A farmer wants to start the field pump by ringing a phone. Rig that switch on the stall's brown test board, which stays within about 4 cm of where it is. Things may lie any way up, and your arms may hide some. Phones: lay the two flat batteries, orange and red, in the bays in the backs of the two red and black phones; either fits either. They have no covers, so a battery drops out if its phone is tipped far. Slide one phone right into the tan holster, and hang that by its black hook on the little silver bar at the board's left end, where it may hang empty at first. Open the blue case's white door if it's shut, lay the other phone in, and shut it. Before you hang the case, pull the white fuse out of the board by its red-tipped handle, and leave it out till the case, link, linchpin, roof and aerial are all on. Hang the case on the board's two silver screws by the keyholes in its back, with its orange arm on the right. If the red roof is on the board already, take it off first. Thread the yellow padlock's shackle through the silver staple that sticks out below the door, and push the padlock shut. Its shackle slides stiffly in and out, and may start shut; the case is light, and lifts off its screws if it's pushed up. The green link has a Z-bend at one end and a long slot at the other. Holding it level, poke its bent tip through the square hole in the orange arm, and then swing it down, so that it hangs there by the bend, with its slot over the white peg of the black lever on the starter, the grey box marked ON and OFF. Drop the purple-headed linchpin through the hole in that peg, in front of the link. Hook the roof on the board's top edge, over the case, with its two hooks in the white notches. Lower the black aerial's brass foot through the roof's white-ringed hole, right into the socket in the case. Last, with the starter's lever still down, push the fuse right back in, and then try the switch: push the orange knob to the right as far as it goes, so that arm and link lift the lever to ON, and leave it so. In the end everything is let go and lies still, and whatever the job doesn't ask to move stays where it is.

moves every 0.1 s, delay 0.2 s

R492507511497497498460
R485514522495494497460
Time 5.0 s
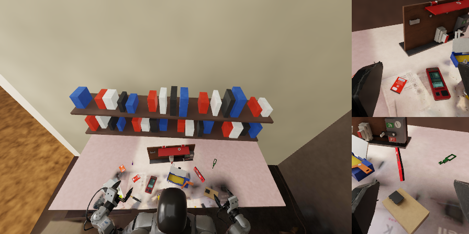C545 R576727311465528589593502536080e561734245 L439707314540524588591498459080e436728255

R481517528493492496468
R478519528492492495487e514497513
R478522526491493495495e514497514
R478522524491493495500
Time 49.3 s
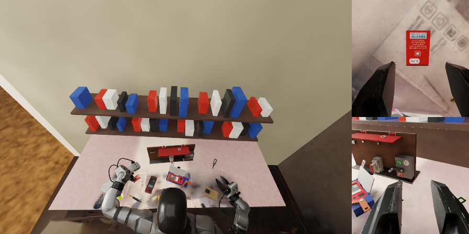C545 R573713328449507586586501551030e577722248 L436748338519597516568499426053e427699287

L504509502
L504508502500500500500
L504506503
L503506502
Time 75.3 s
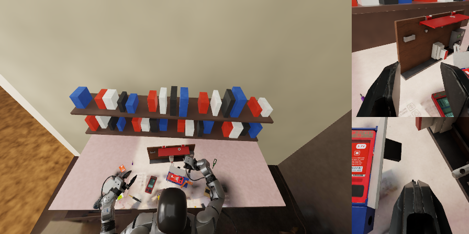C545 R523746357432571519528502596000e568713304 L444713332554505584584500446042e433721250

hold
hold
hold
hold
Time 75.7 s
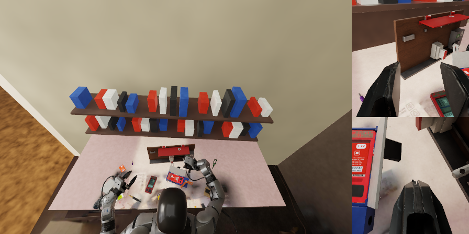C545 R523746357432571519528502596000e568713304 L444713332554505584584499446042e433721250

hold
R498510495500500499500
R497519491
R497512488499501499500
R497498489
R496485487
R496479484
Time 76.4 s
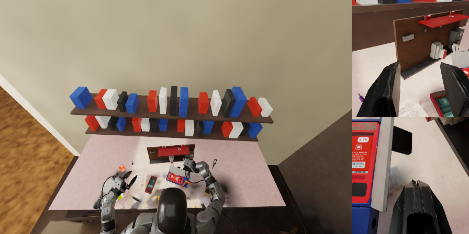C545 R522749353433572518528502596000e569715302 L444713332554505584584499446042e433721250

R495480480
R494483477
R493489474
R493494472
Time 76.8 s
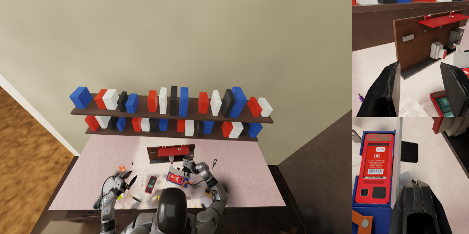C545 R520742348433572519529501596000e572714301 L444713332554505584584499446042e433721250

R494502471
R494507472
R495512477
R496513482
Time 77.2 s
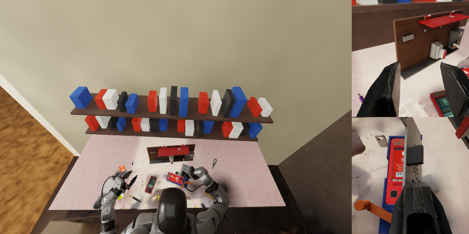C545 R517741340433572518528502596000e573715298 L444713332554505584584499446042e433721250

R497513486
R498508491
R499508493
R500510494
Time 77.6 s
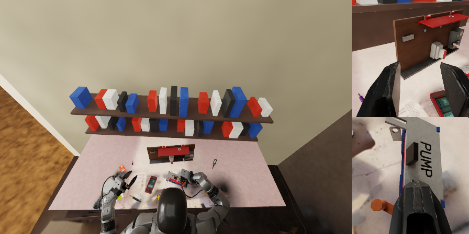C545 R515745334433572519529502596000e574719294 L444713332554505584584499445042e433721250

R499511494
R499510495
R500509497
R500509497
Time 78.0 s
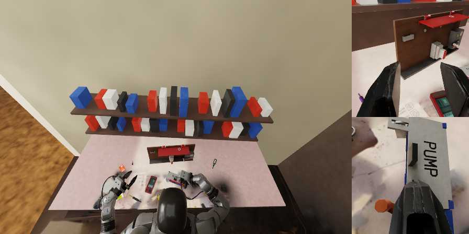C545 R515748332432571518528502596000e574720293 L444713332554505584584499445042e433721250

R500509497
R501510496
R501508497
R501505498
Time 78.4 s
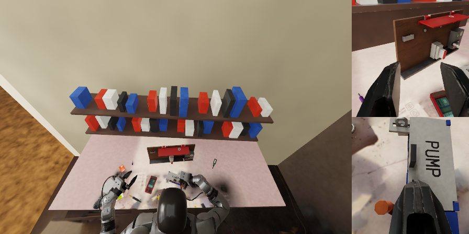C545 R514749332432571518528502596000e574721292 L444713332554505584584499445042e433721250

R501504498
R501504498
R501504498
R501504498
R501503499
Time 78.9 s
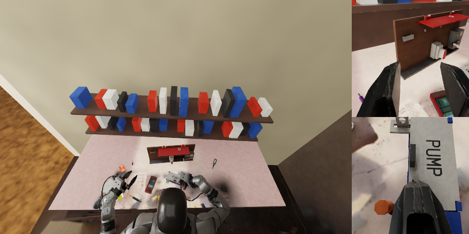C545 R514750331432571518528502596000e574721292 L444713332554505584584499445042e433721250

hold
hold
hold
hold
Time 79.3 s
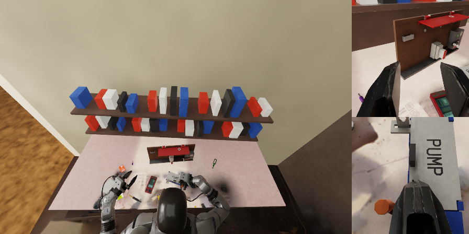C545 R514751331432571518528502596000e574722291 L444713332554505584584499445042e433721250

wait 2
R500485500501500505500
R500469500503500510500
R499470500503500509500
R497480500503499506500
R498491500
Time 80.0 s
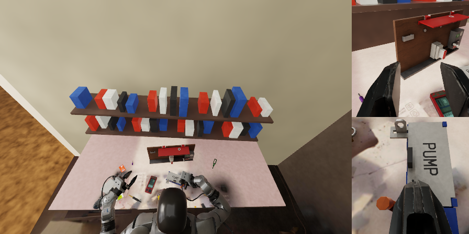C545 R515746332429568521530502595000e575721290 L444713332554505584584499445042e433721250

R498494500
R498494500
R498494500
R499495500
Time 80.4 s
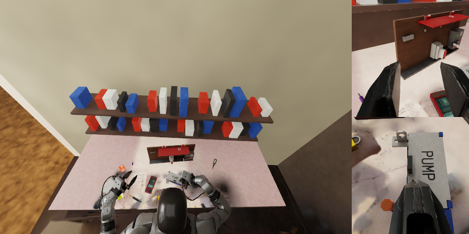C545 R515744332427565521530502595000e575721290 L444713332554505584584499445042e433721250

R499497500
R499498501
hold
hold
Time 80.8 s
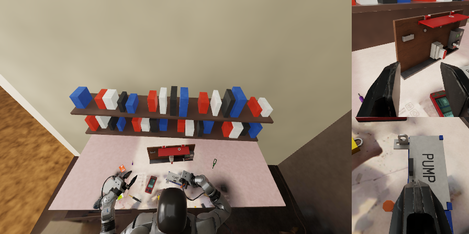C545 R515743332427565521529502596000e576721290 L444713332554505584584499445042e433721250

hold
hold
R506498501500504502500 L497503502500501504512
R511495501501507505500 L494506504500502509512
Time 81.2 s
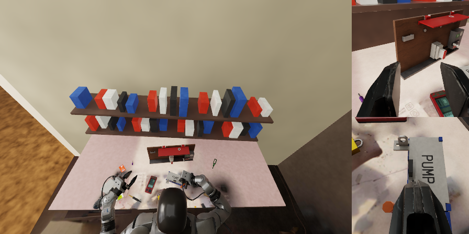C545 R514743332427564521529501596000e576721290 L444713332554505584584499445042e433721250

R514492502502510507500 L491509505500502513507
R511491503503508506500 L492508504500501511500
R512490503504507505500 L493507504500501509500
R514492502504507505500 L493506504500502509500
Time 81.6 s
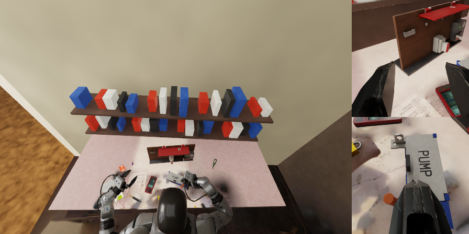C545 R518742332425560527537503593000e577722285 L443715333556511582582508443053e432720251

R515492502504508506500 L493506505500502510500
R515491503504508506500 L492506505500502510500
R512492503503506505500 L493505504500501508500
R512492502503505504500 L494505503500501508500
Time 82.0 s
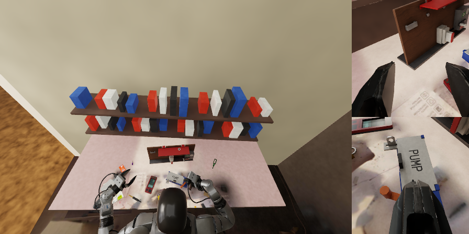C545 R523740332424554537545503589000e579724279 L441717335556517581579517441053e430719253

R513492501503505504500 L495505503500501508500
R515492501504505504500 L495504503500502508500
R515491501504505505500 L495504503500502508500
R515491501504505505500 L494504503500502508500
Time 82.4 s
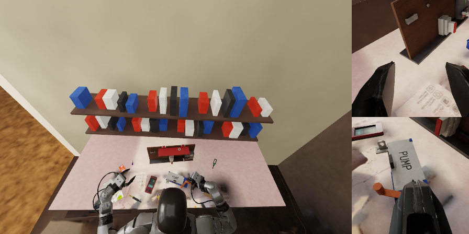C545 R528737333425548546553502585000e579724273 L440719336557523579575525439053e429718255

R516492502503505505500 L495504504500502508500
R515492502503505504500 L495504503500502507500
R515492501503504504500 L495503503500501506500
R515492500503504504500 L496503503500501506500
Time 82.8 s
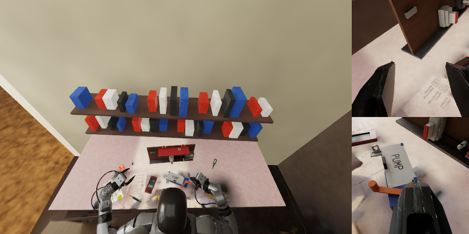C545 R533734334426543552557501582000e580724268 L439721337557528578571531437053e429717257

R515492501503504504500 L496503503500502507500
R515492501503504504500 L496503502500502507500
R515492501503504504500 L496503502500502506500
R516492500503505504500 L496502503501502506500
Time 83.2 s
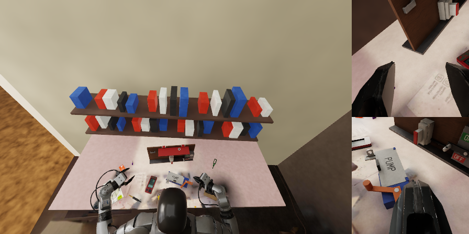C545 R539731334427537558562499579000e580725264 L438722338556533576567536435053e428716258

R512495500502504503500 L497501503501501505500
R511495499501503503500 L496502502500501505500
R513494499501503503500 L497502502500501505500
R515493499502504503500 L496502502500502506500
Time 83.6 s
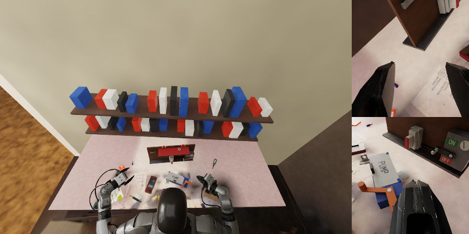C545 R544728334429532562565498576000e579725261 L437723338556536575563540434053e427715260

R516493499502505503500 L497502502500502506500
R515493498502505503500 L496502502500502506500
R515493498502505504500 L497502502500502506500
R515493498502504504500 L496502503500502506500
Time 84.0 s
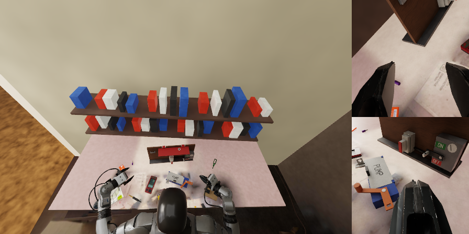C545 R549725334431528567569498572000e579725259 L436725338555540573559544432053e427714261

R514494499502504503500 L497501503500502506500
R514495498501504503500 L496501502500501506500
R515495496501505503500 L496501502500502506500
R516495495501505503500 L496501502501502506500
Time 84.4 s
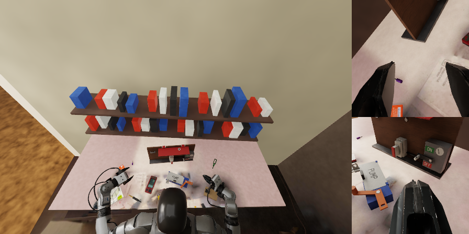C545 R553723334433523571572498569000e578725257 L436725339554543572555547431053e427714262

R516494495502505503500 L496502502501502506500
R515493496502505504500 L497502502500502506500
R515493496502505504500 L497502503500502506500
R516494496502505503500 L496501503500502506500
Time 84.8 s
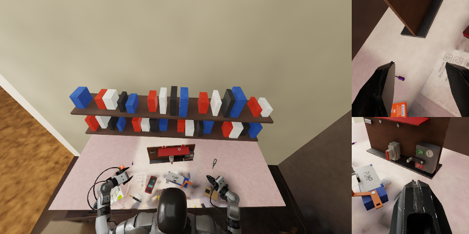C545 R558720333437519575577498564000e578725255 L435727339553547571550550429053e426713263

R513496496501504502500 L496501502500501505500
R513496495501504503500 L496501502500501505500
R513496494501504503500 L497501502500502506500
R515495493501505504500 L496501503500502506500
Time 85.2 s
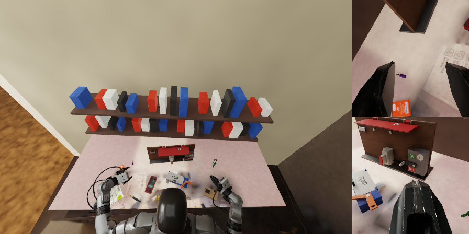C545 R563717332441514579580498560000e577725253 L434728340552550569545553428053e426712264

R515494493501505503500 L496501503500502506500
R516495494501505504500 L496501502500502506500
R516495494501505504500 L496501502500502507500
R516495493501505504500 L496500502501502507500
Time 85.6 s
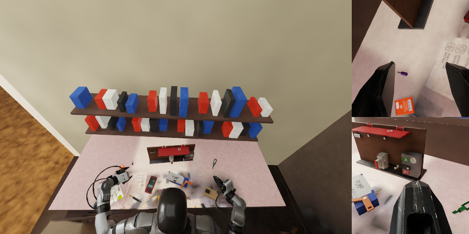C545 R568715330445510583583499555000e576725252 L433729340550554567539555426053e425711265

R511497494501503502500 L497499502501502505500
R506499496 L494502504500504510500
R502501498 L491505505499507516500
R501502498 L489507505498508520500
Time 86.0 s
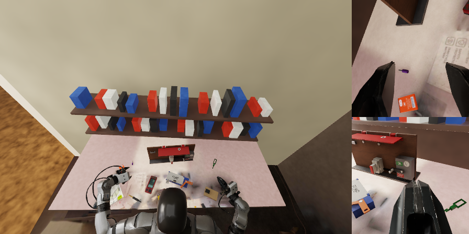C545 R572713328449506586586500551000e576725250 L433730341548558566532558425053e425710266

R501503498 L488509504498508521500
R501503498 L487508504498508521500
R501502499 L486507504498508521500
L486507504498508521500
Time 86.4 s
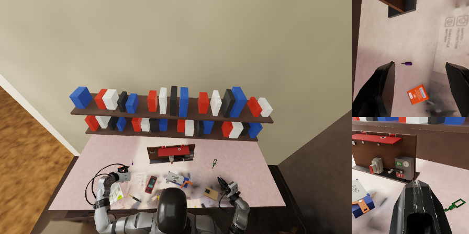C545 R573713328449506586586500551000e576725250 L430732342540569560510562422053e425707270

L486507504498508521500e500495513
L485507505498509520500e501496514
L484507505497509521500
L482510503495508521500
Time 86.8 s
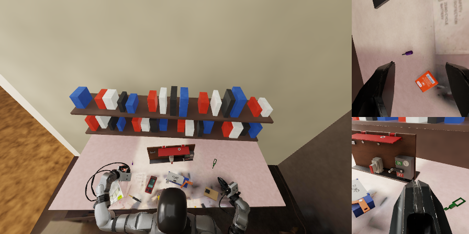C545 R573713328449506586586501551000e576725250 L426734344528578556486561422053e425704275

L483510503495508521500
L483510504495508521500
L482511504494508521500
L487509502496505514500
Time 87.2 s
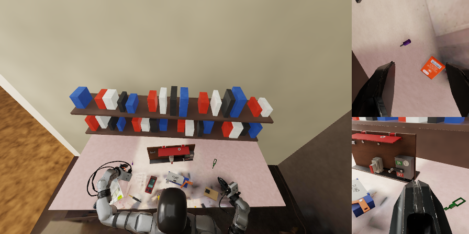C545 R573713328449506586586501551000e576725250 L422737347514585551462552424053e425703280

L488510501495504512500
L489508503496505513500
L490506506497505513500
L489508504496504512500
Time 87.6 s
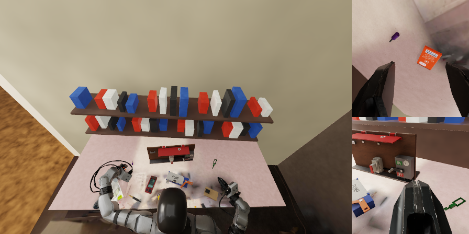C545 R573713328449506586586501551000e576725250 L418740348500588547445539426053e426703284

L490506505496504511500
L491505505496504510500
L491505503497504510500
L492505503497503509500
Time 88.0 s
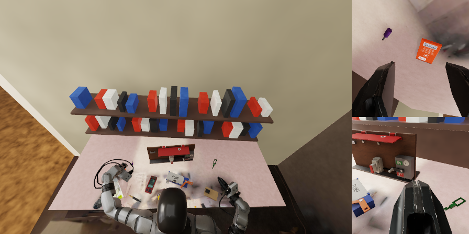C545 R573713328449506586586501551000e576725250 L415742350491590543436528428053e428703288

L493502504498503508500
L494500506498503507500
L493501504498502507500
L495502504498502506500
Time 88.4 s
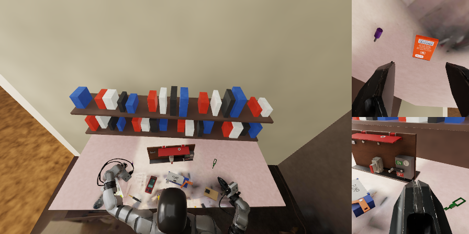C545 R573713328449506586586501551000e576725250 L413744351484590541431520430053e429704290

L495501504498502506500
L497499505499502505500
L496499504499501505500
L496499504499502505500
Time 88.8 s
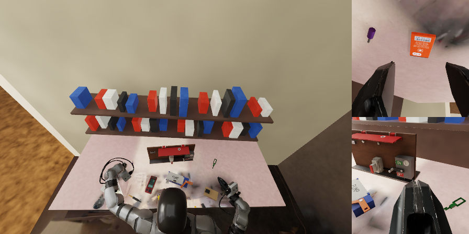C545 R573713328449506586586501551000e576725250 L411745352479590539428513432053e429704292

L496499505500502505500
L495500505499502506500
L496499505499502506500
L496498506499502506500
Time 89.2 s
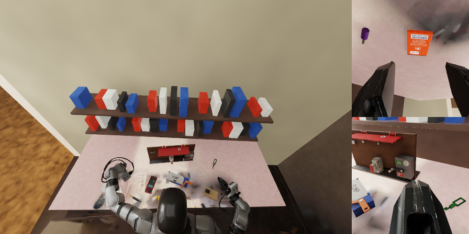C545 R573713328449506586586501551000e576725250 L410746352474589538426506434053e430704294

L495499505499502506500
L496499505499502504500
L497498503
L499498502
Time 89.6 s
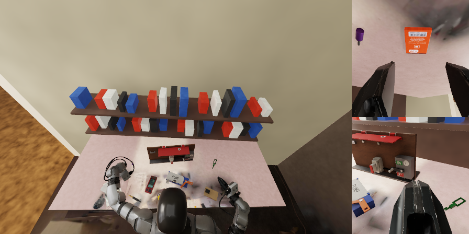C545 R573713328449506586586501551000e576725250 L409746354470588537424501435053e431704295

L500498502
L500497503
L500496503
L500497503
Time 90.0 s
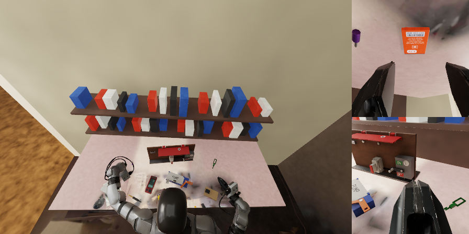C545 R573713328449506586586501551000e576725250 L408747354470588536423500436053e431703296

hold
hold
hold
hold
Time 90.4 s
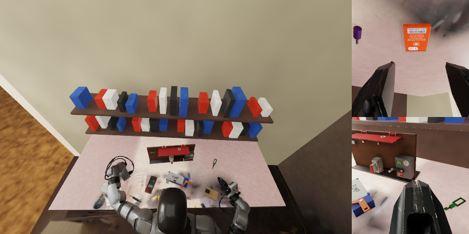C545 R573713328449506586586501551000e576725250 L408746354469588537423500436053e431703296

L499504502501499501500
L499508503
L498511503
L498510503
L496511501
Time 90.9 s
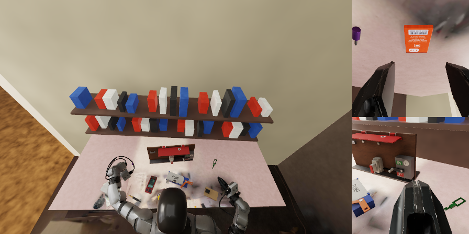C545 R573713328449506586586501551000e576725250 L409748355469587538424501435053e432704296

L496509501500499501500
L497507502
L498506502
L498507501
